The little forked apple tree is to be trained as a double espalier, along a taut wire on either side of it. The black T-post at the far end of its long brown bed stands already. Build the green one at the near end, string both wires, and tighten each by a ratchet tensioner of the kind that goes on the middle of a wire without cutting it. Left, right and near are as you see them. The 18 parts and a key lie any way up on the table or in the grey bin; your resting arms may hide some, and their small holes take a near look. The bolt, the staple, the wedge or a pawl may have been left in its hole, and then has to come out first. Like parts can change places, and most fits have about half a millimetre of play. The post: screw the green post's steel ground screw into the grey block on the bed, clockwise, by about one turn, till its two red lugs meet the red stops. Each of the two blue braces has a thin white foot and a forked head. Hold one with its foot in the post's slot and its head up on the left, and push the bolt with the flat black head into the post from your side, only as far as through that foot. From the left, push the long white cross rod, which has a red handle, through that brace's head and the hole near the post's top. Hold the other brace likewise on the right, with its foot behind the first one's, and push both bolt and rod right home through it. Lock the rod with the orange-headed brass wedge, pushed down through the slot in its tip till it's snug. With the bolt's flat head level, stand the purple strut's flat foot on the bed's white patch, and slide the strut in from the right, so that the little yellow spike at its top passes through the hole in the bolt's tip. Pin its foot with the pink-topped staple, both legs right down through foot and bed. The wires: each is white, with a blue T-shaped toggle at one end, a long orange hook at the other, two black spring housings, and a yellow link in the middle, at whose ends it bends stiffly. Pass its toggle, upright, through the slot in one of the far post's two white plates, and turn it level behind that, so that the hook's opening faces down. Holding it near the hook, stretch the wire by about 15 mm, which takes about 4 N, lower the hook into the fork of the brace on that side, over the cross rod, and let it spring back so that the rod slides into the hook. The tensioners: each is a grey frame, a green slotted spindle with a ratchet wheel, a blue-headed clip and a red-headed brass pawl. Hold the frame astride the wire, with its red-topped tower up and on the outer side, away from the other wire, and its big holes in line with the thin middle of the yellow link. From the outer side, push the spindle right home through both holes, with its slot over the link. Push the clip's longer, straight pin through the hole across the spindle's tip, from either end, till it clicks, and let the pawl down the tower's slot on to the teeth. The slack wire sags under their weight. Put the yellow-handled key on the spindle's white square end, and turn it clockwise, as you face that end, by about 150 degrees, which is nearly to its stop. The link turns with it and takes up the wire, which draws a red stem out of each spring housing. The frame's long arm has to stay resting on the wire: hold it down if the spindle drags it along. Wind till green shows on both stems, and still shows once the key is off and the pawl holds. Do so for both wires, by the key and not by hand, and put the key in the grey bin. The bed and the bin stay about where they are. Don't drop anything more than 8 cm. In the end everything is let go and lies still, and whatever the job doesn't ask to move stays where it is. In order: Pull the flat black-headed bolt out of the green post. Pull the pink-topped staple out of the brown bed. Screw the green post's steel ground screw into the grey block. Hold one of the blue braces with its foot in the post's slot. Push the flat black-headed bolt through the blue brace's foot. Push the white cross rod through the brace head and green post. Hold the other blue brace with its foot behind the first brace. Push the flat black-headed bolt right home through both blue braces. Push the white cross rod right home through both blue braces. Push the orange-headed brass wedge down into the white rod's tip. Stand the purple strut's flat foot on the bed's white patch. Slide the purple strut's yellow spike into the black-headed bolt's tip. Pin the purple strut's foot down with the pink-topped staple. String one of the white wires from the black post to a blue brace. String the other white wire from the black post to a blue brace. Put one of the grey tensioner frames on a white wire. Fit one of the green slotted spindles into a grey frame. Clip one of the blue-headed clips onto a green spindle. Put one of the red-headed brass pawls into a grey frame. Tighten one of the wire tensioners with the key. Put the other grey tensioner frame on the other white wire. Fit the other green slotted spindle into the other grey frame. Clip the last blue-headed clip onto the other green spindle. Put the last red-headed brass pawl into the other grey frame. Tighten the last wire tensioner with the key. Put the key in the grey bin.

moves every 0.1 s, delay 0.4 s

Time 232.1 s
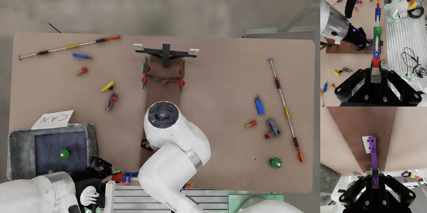C588 R495695212496592460599500489016e579584165 L464657203548587492487498401026e359588113

hold
hold
hold
R499500500
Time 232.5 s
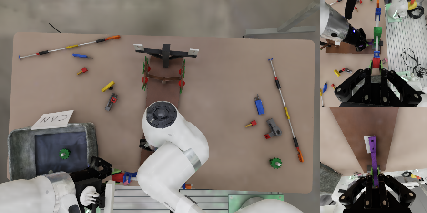C588 R494695212495592460599500489016e579584165 L464657203548587492487498401026e359588113

R497500500
R495500500
R495500500
R497500500
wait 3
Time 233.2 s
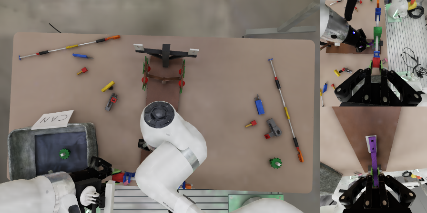C588 R493695212496592460599500489016e579585166 L464657203548587492487498401026e359588113

R500500500500500500514 L500500500500500500514
R500500500500500500513 L500500500500500500513
R500500500500500500513 L500500500500500500513
R500500500500500500505 L500500500500500500507
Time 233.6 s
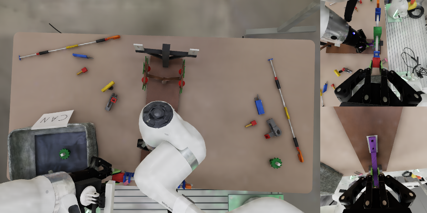C588 R493695212496592460599500489016e578585166 L464657203548587492487498401026e359588113

hold
hold
hold
hold
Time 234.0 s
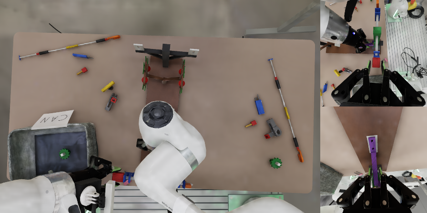C588 R493695212496592460599500489029e578585166 L464657203548587492487498401039e359588113

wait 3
R500495502 L497495501
R500489505 L494490501
R501483507 L491485501
R502481507 L489483501
R502489504 L493490501
R501497501 L497497501
R501502499 L500503500
